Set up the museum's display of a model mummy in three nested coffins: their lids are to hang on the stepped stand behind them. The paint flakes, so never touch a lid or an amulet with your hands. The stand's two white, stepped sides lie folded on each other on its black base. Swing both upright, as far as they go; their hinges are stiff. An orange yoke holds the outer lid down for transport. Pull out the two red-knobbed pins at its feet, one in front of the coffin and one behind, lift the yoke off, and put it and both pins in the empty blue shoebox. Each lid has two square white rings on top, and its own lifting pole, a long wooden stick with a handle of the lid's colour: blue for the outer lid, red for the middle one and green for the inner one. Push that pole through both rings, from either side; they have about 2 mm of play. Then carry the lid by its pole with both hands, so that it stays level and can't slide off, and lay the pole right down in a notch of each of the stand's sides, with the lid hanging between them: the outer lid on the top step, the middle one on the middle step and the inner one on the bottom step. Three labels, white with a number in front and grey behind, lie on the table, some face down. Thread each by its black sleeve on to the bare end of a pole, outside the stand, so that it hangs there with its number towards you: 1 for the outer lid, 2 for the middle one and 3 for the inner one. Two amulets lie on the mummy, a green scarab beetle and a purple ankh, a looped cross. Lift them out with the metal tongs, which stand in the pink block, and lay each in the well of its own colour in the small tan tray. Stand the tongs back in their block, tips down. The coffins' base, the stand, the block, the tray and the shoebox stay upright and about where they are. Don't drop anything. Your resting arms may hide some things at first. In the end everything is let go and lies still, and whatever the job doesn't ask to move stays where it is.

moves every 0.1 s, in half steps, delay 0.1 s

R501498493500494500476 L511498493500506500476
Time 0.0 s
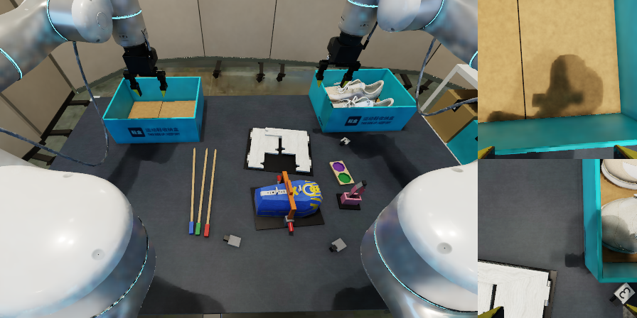C552 R589625431496600505600504502086e643552317 L420629425499600502600502496087e371553311

R500498484500488500476 L520496485500512500476
R501498480501486498486 L525496482500514500487
R499496486501490498500 L519496487500510500500
R499496486500490500500 L519496487500510500500
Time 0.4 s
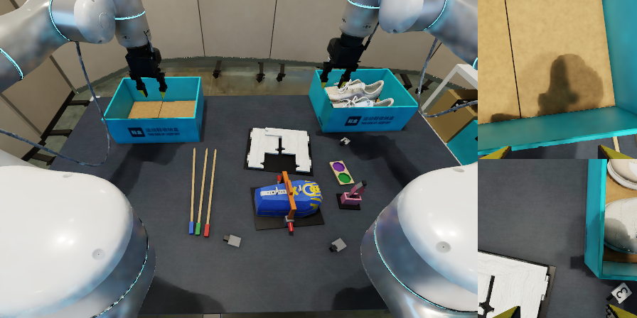C552 R589625429496600505599503510062e644552315 L423629423499600502599502488063e371553311

R500496484500488500500 L521494484500512500500
R503496481500486500500 L525494479499514502500
R501496480501486498500 L527494480499514502500
R498496480501486498500 L527494480500516500500
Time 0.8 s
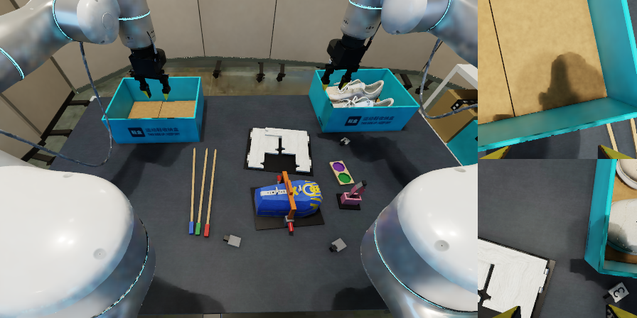C552 R590624426496600504598503519062e645551312 L427628420498600502598502480063e371552310

R497496485500488500500 L520494485500512500500
R499496486500490500500 L520496485500510500500
R501496483500488500500 L521494484500512500500
R501496480500486497500 L525494482500514500500
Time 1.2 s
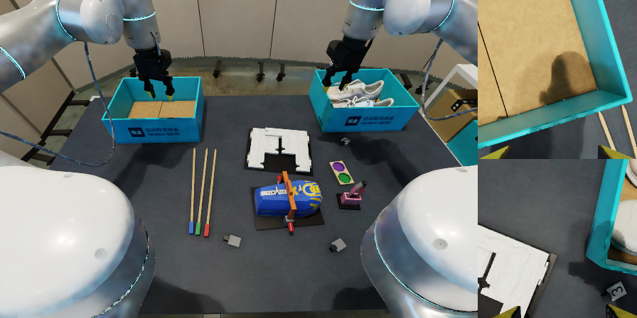C552 R590624423496600504596502527062e647551310 L431628417499600502596502471063e371552310

R499496479500486497500 L527494480500514500500
R498494480501484498500 L527494480498514499500
R500496484500490500500 L518496484498512499500
R501496486500490500500 L519496487500510500500
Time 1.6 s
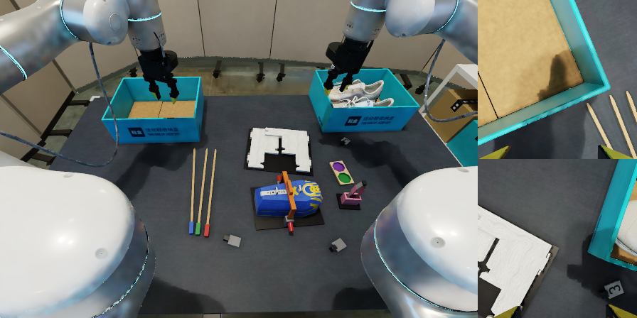C552 R590623419497600504593501537062e648551307 L436627414499600502592501462063e371552310

R501496483500486500500 L521494484499512502500
R501496480500486500500 L527494480499516502500
R499496479500486500500 L528494482500516500500
R498496480500486500500 L529496480500514500500
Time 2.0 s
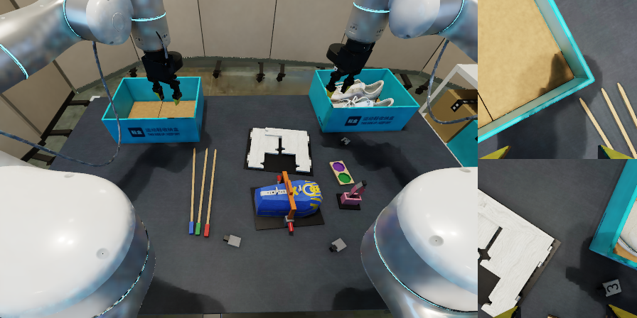C552 R590623416497600503589501546062e649550305 L440626411499600501589502454063e371551310

R497498485500490500500 L523496485500510500500
R497498485500490500500 L523496485500512500500
R498496483500486500500 L524494484500514500500
R501496480501486498500 L527494480500514500500
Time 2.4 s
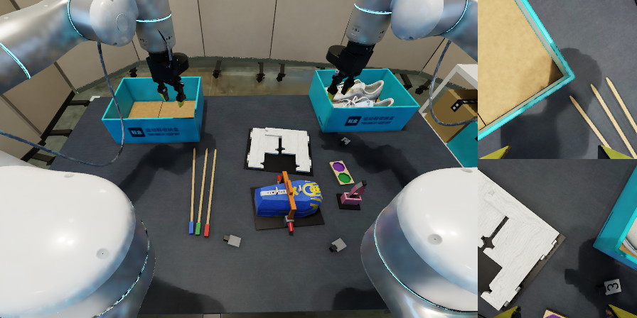C552 R590622413497600503585501553062e650550302 L444625409499600502584502447063e371551310

R501496480501486498500 L528494482500514500500
R499496479500486500500 L528494482500516500500
R499496486500490500500 L523496485500512500500
R499498486500490500500 L524496484499512502500
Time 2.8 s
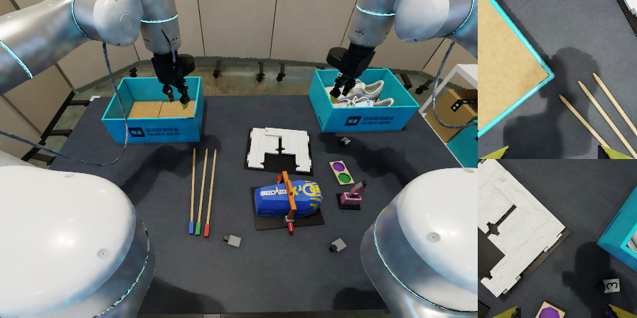C552 R591622409498600503579500561062e651550299 L448624405499600502579502439063e371550310

R498498483500486500500 L525496482499514502500
R499496479500486500500 L530494483500514500500
R499496479500486500500 L529496480500514500500
R498496480500486500500 L529496480500516500500
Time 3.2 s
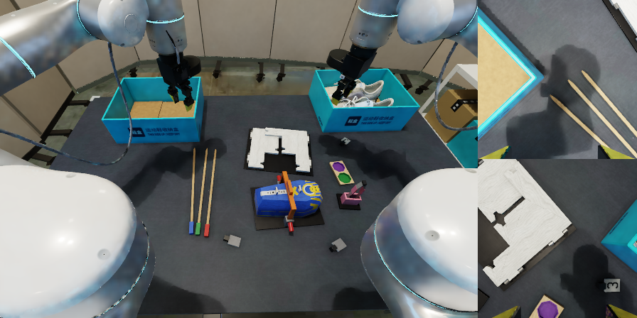C552 R591621406498600502573500568062e651550296 L453624403499600502573502432063e371550311

R497498485500490500500 L523496485500512500500
R500496484500490500500 L523496485500512500500
R500496482500486500500 L524496484500514500500
R498496480500486500500 L529496480497514500500
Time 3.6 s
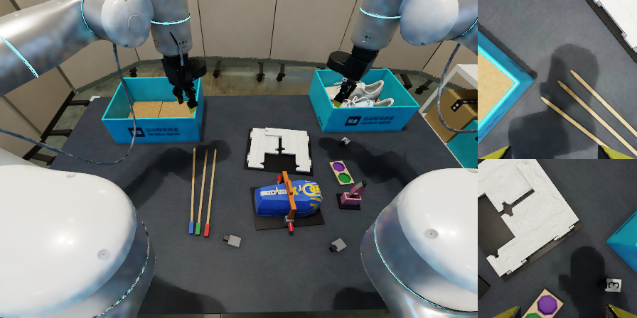C552 R591621403498600502566500575062e652550294 L457623400499600502567502426063e372550311

R498496480500486500500 L531494479497516500500
R498496480500486500500 L528494482500516500500
R500498484500490500500 L523496485500510500500
R498498483500490500500 L523498485500510500500
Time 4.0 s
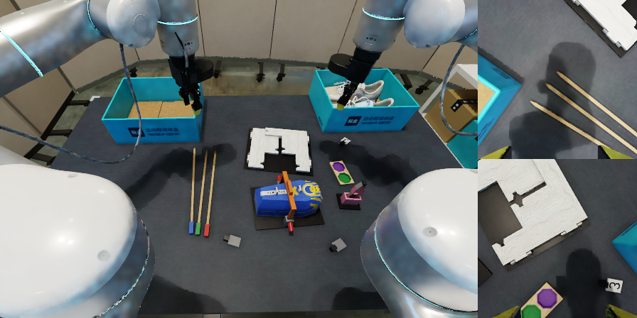C552 R591620399499600502559499581062e653550291 L462622397499600501559501420063e372550313

R498498480500488500500 L524496484500514500500
R498496480500486500500 L528496479500516500500
R498496480500484500500 L529494480500516500500
R498496480500486500500 L529496480500516500500
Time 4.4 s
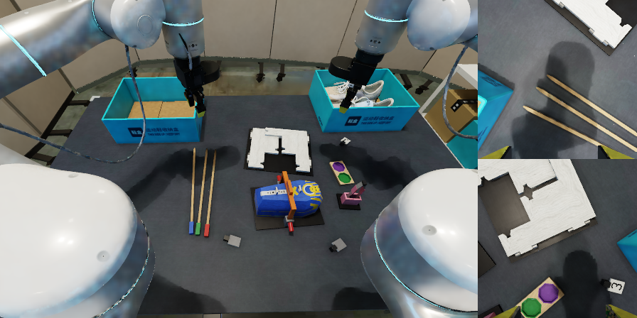C552 R591620396499600501551499586062e654550288 L466622394500600501552501415063e373550314

R500496484500490500500 L523496485500512500500
R500496484500490500500 L521496484500512500500
R498496483500488500500 L524496484500512500500
R498498480500486500500 L529496480499514502500
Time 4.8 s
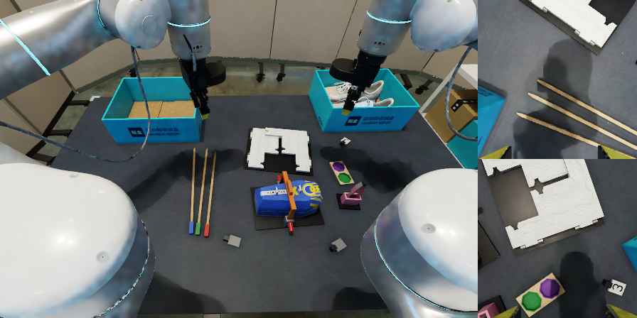C552 R592620393500600501543499590062e654550285 L470621391500600501544501410063e374549315

R499498479500486500500 L531496479499516502500
R499496479500486500500 L529494480500516500500
R497496485500490500500 L521496484500512500500
R497496485500490500500 L521496484500512500500
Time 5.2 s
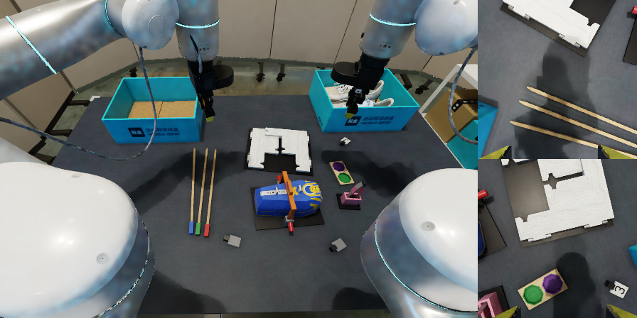C552 R592619389500600501534499594062e655551282 L475620388500600501535501406063e375549317

R500498482500486500500 L524496484500514500500
R499498479499486502500 L527496480500514500500
R499496479499486502500 L528496479500514500500
R500496482500486500500 L528496479500516500500
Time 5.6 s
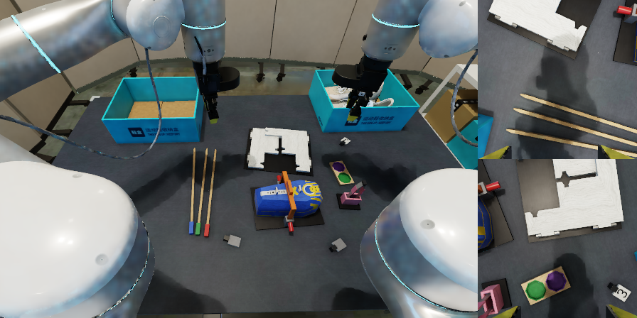C552 R592619386500600500525500597062e655551279 L479619385500600501527501404063e376549319

R499496486500490500500 L523496485499512502500
R499498486500492500500 L520496485499510502500
R499498486500490500500 L519496487500510500500
R499498486500490500500 L520498485498510499500
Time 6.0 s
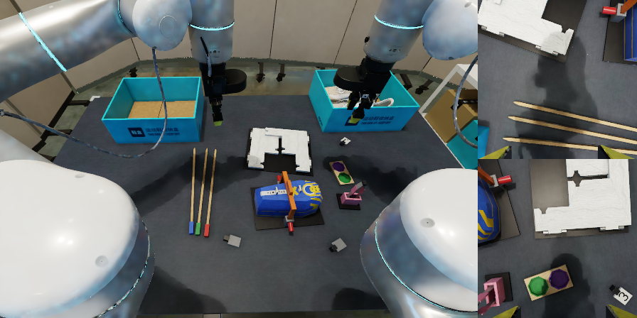C552 R592618383500600500517500598062e655551276 L483619382499600501519501402063e378549321

R497498487500492500500 L519498487498510499500
R499498489500492500500 L517498488500510500500
R499498489502492501500 L515496489500508500500
R499498489502494501500 L515498489500508500500
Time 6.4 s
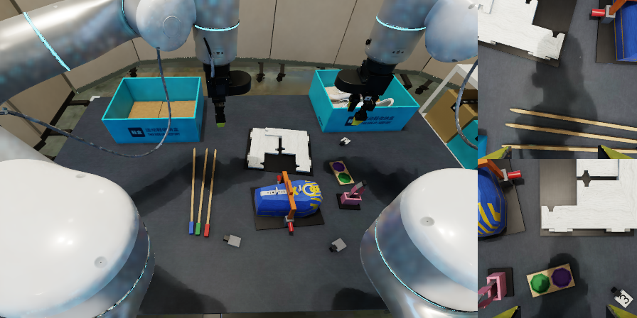C552 R592618381500600500511500599062e656551274 L486618380500600500513500401063e378549322

R499498492500494500500 L513498490500506500500
R498498493 L513498490500506500500
R498498493500496500500 L510498490
R499498492500494500500 L509498492500506500500
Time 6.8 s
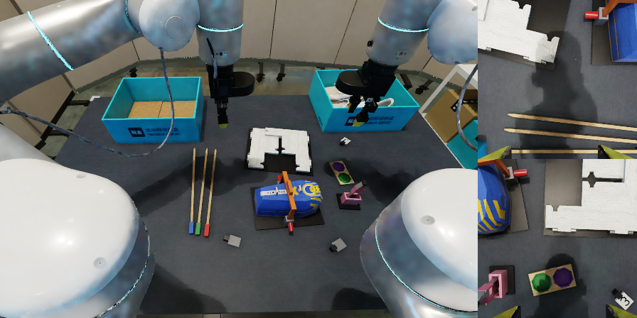C552 R592618380500600500508500600062e656552272 L488618379500600500509500400063e379549323

R499498494 L507500495
R500498497 L507500495
R498498496499498502500 L507498495500504500500
R499498494499496502500 L508498494
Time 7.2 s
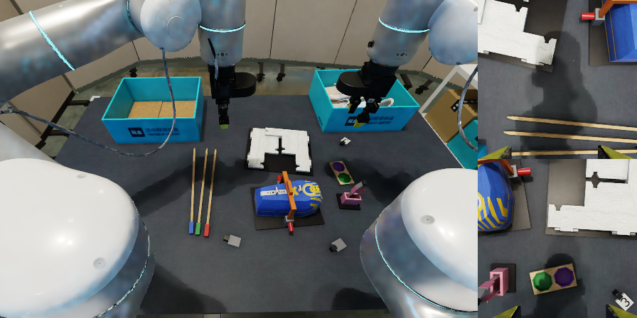C552 R592618379500600500505500600062e656552272 L489618378500600501507501400063e379549324

R501498496 L508498494
R501500496500498500500 L506500492500504500500
R498500496500496500500 L506500492
R498500496 L506500492499504502500
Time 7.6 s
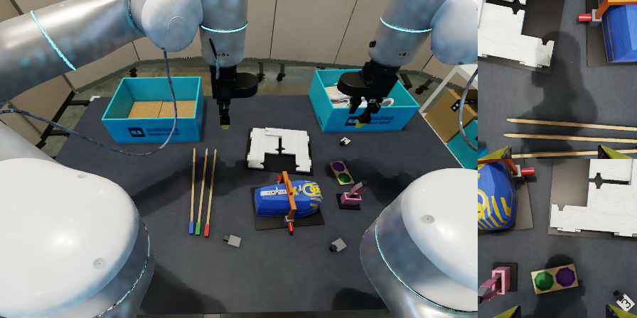C552 R592618378500600500503500600062e656552271 L490618377500600501505501400063e380549324

R498498496500496500500 L507498495
R501498496 L508498496500504500500
R499500494 L505498497
R499500494500496500500 L507498495
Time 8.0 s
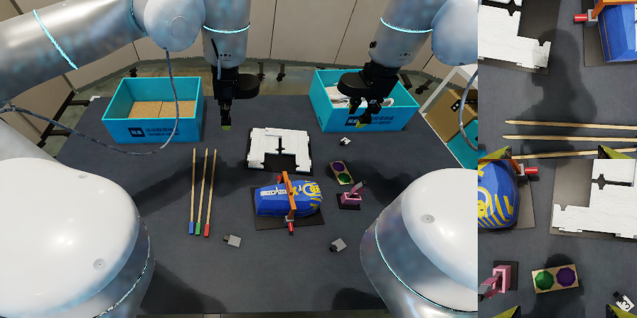C552 R592617377500600500501500600062e656552270 L491618377500600500503500400063e380549325

R498500496 L507498495500504500500
L507500495
L505500497
L503500497
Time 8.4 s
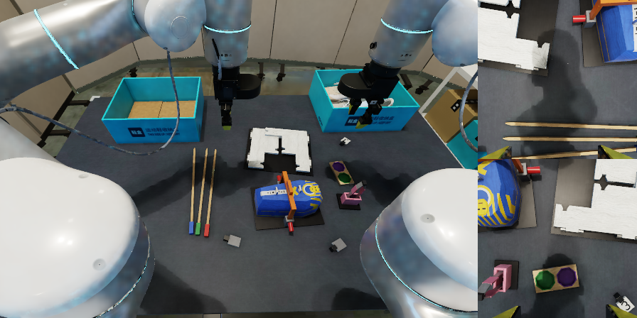C552 R592617377500600500500500600062e656552270 L491617376500600500501500400063e381549325

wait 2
R480520517
R461540538500502500500
R435570560499504502500
R422586573
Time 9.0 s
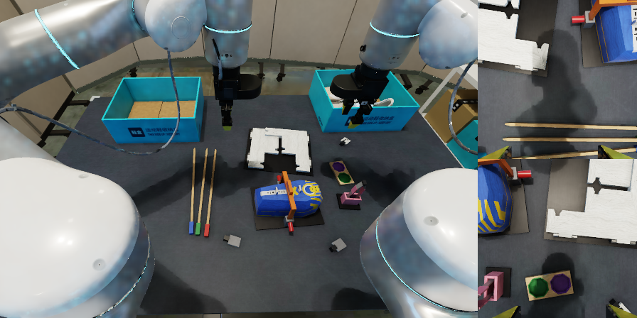C552 R587622382500600501502499600062e656554278 L492617376500600500501500400063e381549325

R413592576497502500500
R415592578497504500500
R416592579497506500500
R419592579497506500500
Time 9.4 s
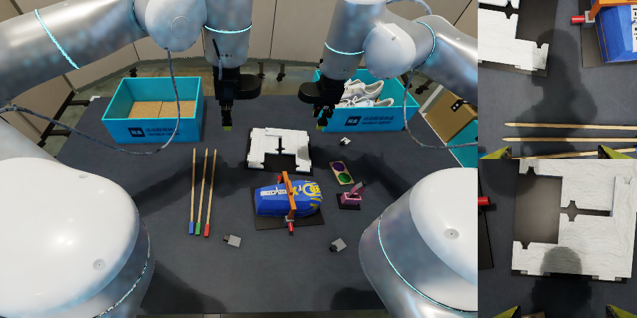C552 R571639397500600501505499600062e651561302 L492617376500600500501500400063e381549326

R418592580498504499500
R420592581498506499500
R421594580497506500500
R422594581497506500500
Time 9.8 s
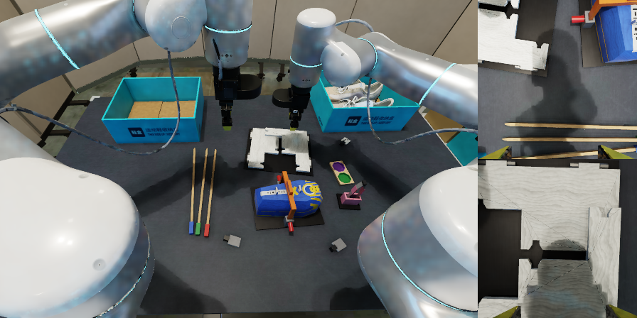C552 R554656413500600501509499600062e641570324 L492617376500600500501500400063e381549326

R434596573498508499500
R444600565500506497500
R473582535
R497564513
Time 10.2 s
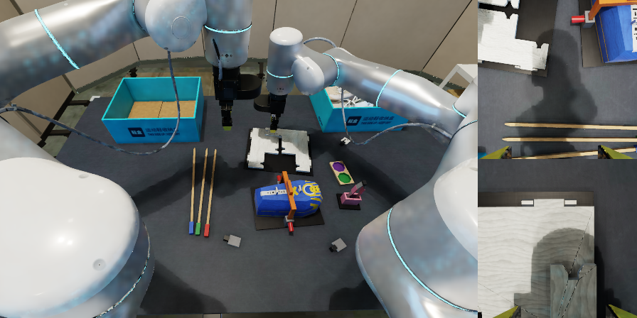C552 R540673426499600501512499599062e629578339 L492617376500600500501500400063e381549326

R507534504
R506516499
hold
hold
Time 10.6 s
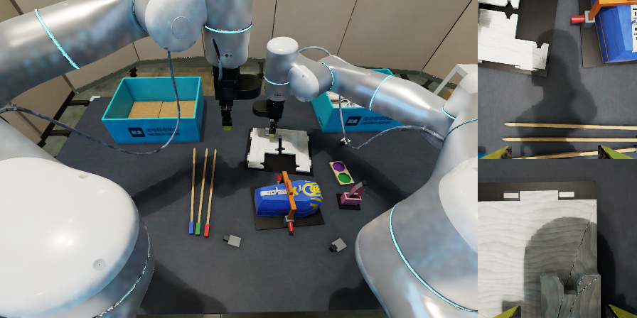C552 R541679427500600500513500599062e627580341 L492617376500600500501500400063e381549326

hold
R497504503
R499506504
R500506503498502499500
R502506504
R500506503
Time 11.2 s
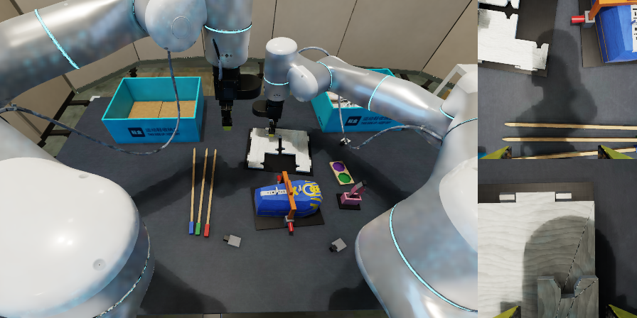C552 R540680428500600500514500599062e626581342 L492617376500600500501500400063e381549326

R502508501
R501508498
R500508500
R500508500
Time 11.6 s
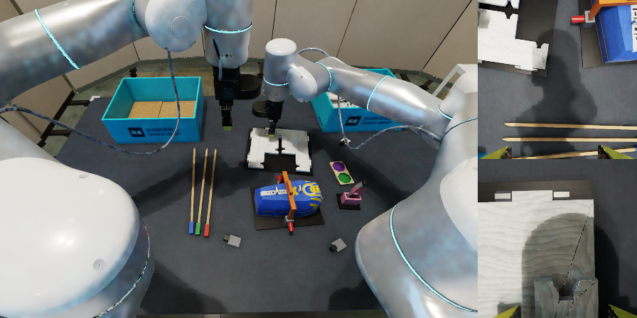C552 R540681428501600500514500599062e626581342 L492617376500600500501500400063e381549326

R502508501
R502506501
R502506501
R500506500
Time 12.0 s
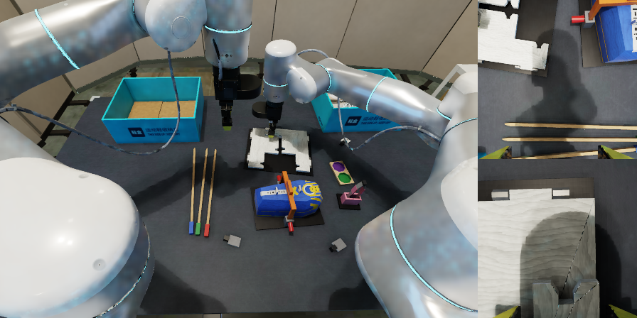C552 R540682428501600500514500599062e625581342 L492617376500600500501500400063e381549326

R500508500
R500500500
hold
R501498498
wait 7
R503498500
R503496500
hold
hold
R503500500500502500494
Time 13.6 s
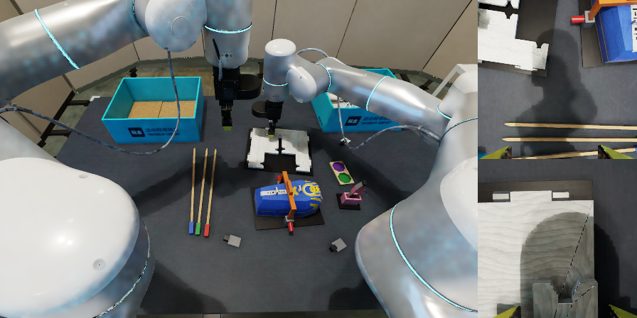C552 R540681428501600500514500599062e625581342 L492617376500600500501500400063e381549326

R503500500500502500494
R503500500500500500488
R503500500500500500488
R500500500500502500488
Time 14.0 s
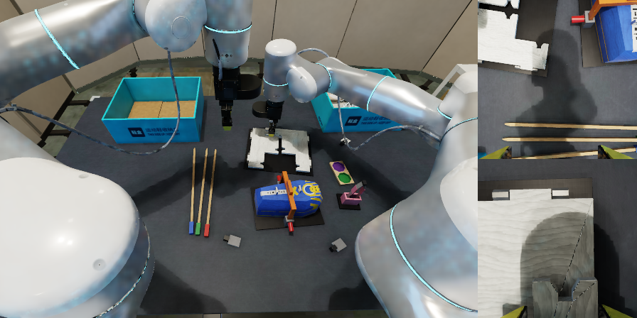C552 R541681428501600500514500599050e626581342 L492617376500600500501500400063e381549326

R500500500500500500488
R500500500500500500488
R500500500500500500494
R499500502500500500494
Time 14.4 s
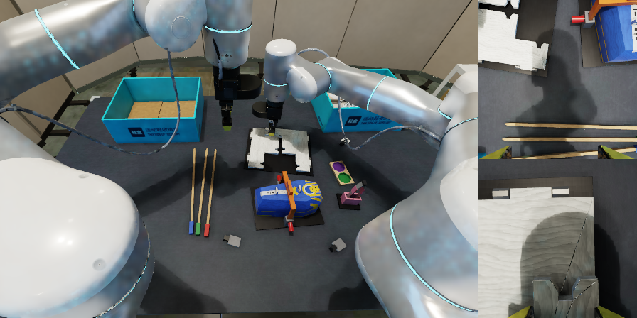C552 R541681428501600500514500599044e626581342 L492617376500600500501500400063e381549326

R500482500501500508494
R503462500503500515504
R508438499504502524500
R514428499504502527500
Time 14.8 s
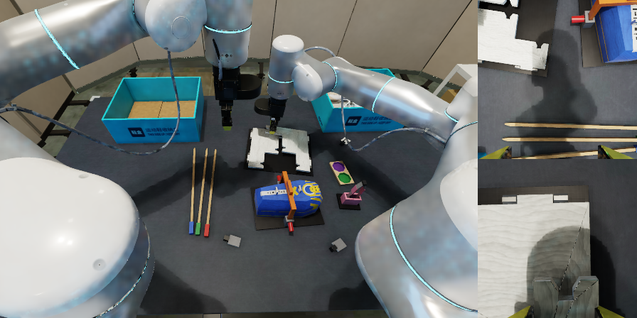C552 R541676428494600501514500599044e630582338 L492617376500600500501500400063e381549326

R523424498504502529500
R528424497506500531500
R538428495506502531500
R544432495506502531500
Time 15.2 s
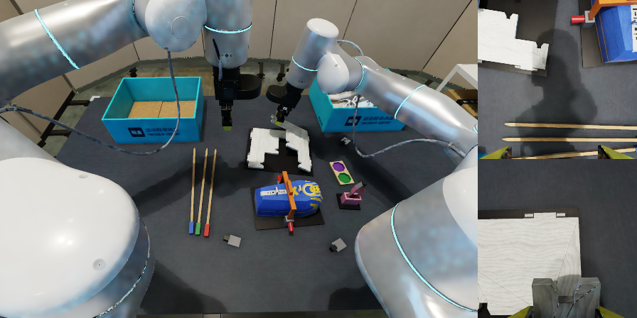C552 R546662427474596503514500599044e639586326 L492617376500600500501500400063e381549326

R549438494504502529500
R553442492504502529500
R560450493504502529500
R565454491504502529500
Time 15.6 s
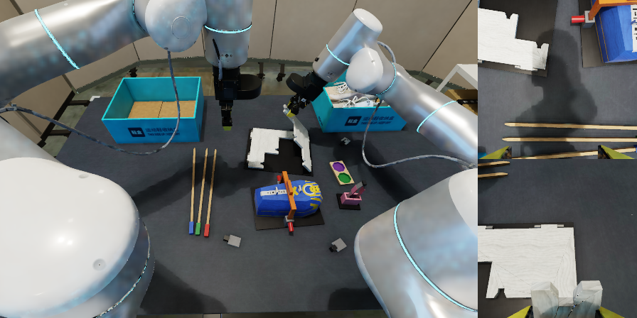C552 R555650426454589506514500599044e647592311 L492617376500600500501500400063e381549326

R569462489504502529500
R573468490504502529500
R576478490504504529500
R577484491504504529500
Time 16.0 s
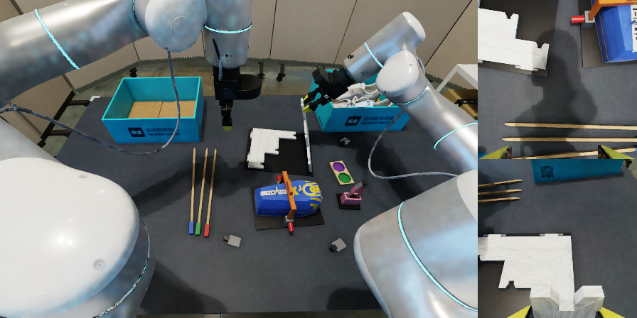C552 R568642424437577509513500599044e650600299 L492617376500600500501500400063e381549326

R565492491502502523500
R554498495502502517500
R534500497501502511500
R525502498500502510500
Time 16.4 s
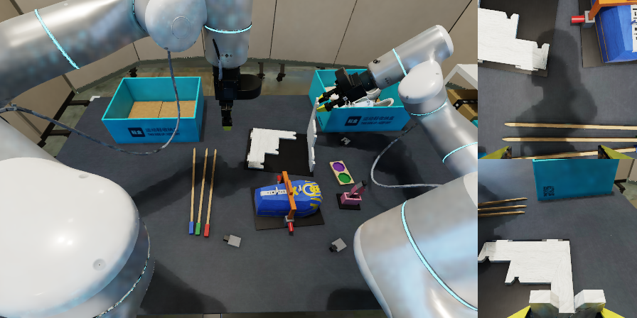C552 R580641422427567511514500599044e650606291 L492617376500600500501500400063e381549326

R514502499
R507502501
R506502502
R506502502
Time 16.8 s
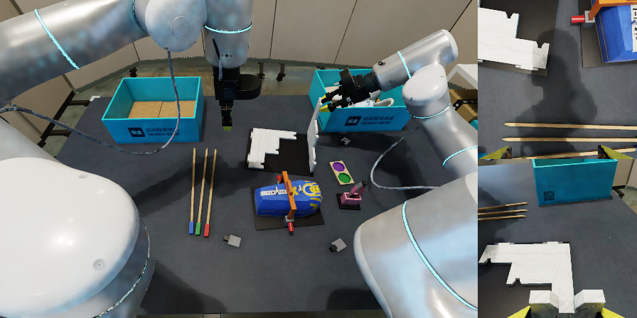C552 R581641422424565511514500599044e650608290 L492617376500600500501500400063e381549326

R506502502500502500518
R506502502500502500518
R504502501500500500512
hold
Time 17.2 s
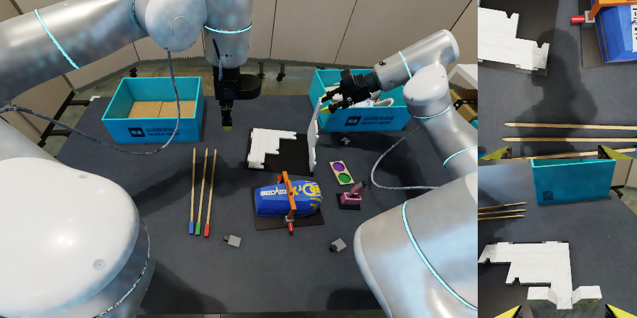C552 R582641422424565511515500599060e650607289 L492617376500600500501500400063e381549326

hold
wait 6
R524478494 L523522519498502499500
R550458487 L547542537500504497500
R578448453501502483500 L571572559498504499500
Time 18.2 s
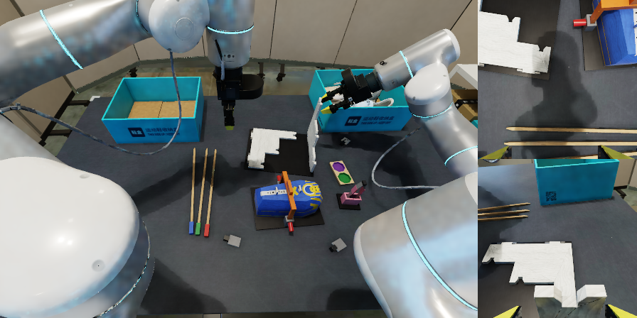C552 R583639420424564509513501599061e651606288 L495619378501600501500501400063e383549329

R589454415501500470500 L586588571497506497500
R579456386502496463500 L594598578497506497500
R570462381501494462500 L593598579497504497500
R564464376499494460500 L591596581497504497500
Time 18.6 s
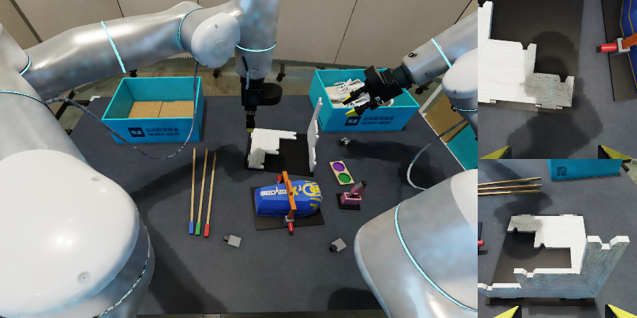C552 R600631404438578509512498599061e656592273 L513635392504600500495501400063e398553344

R565464377499494460500 L590596582498504499500
R565464377499494460500 L589598584498504499500
R565464377498494462500 L590598582498504499500
R564464376496494461500 L589598584498504499500
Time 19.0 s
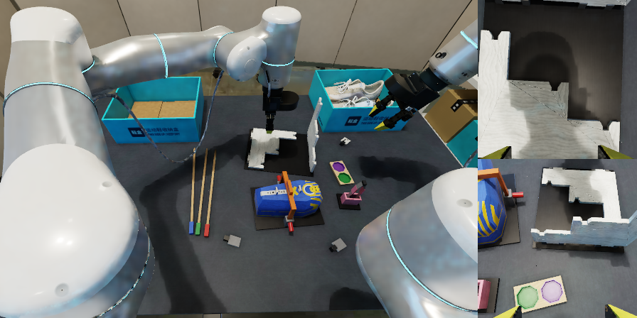C552 R614625380461592506507497600061e657575252 L532653407506600499490500401063e418558357

R565464377496494461500 L589596587501504498500
R564464379496494461500 L579602581500502500500
R564464379496494461500 L565606572500502500500
R548472405497494469500 L527590549
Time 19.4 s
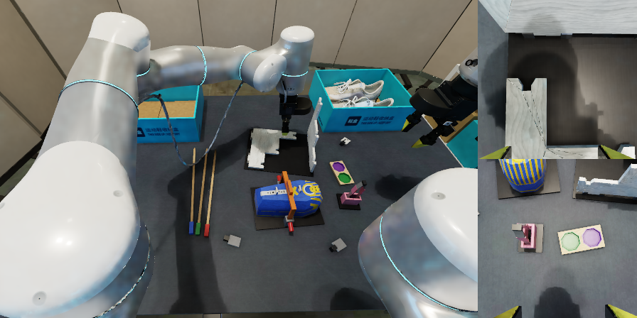C552 R628618356487599501502499600061e650562231 L551670421511599498485500401063e441563364

R535478430498498477500 L497568526503498505500
R515492463499500489500 L488534511
R504496485e495506488 L493514505
R500498497e503510500 L499502504
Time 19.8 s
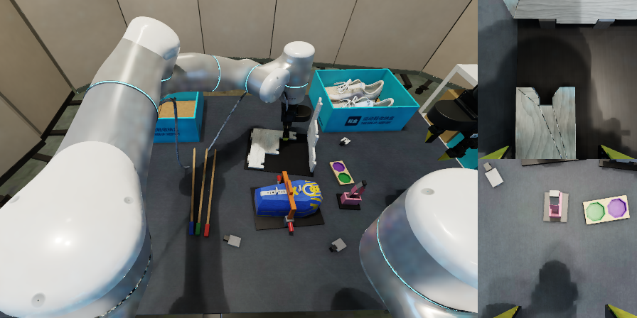C552 R634615344500600500500500600061e643556219 L553681425509600499485500401063e452565366

L497500503
L496500505
L496500505
L497500503
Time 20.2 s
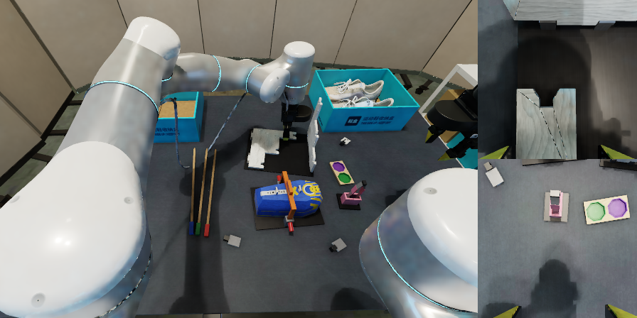C552 R634615344501600500500500600061e644558219 L553681425509600499485501401063e452565366

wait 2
L497502503
L497504503
L497506503
L500506503499498502500
L502504501
L503504500
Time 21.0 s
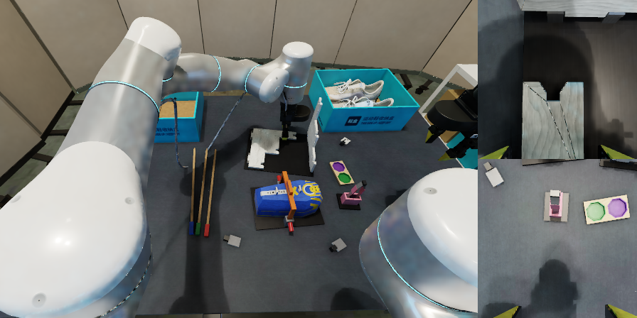C552 R634615344501600500500500600061e644558219 L552682426508600499486500401063e452565366

L503506497
L501508498
L503508497
L503506497
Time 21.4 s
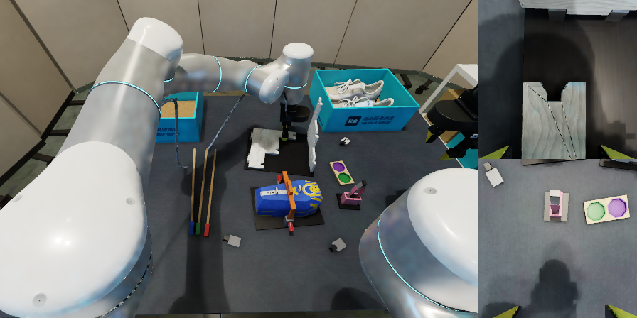C552 R634615344501600500500500600061e644558219 L552683426508600499487500401063e453565366

L500500500
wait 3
L503500497
L505498497
L505498497
L504498498
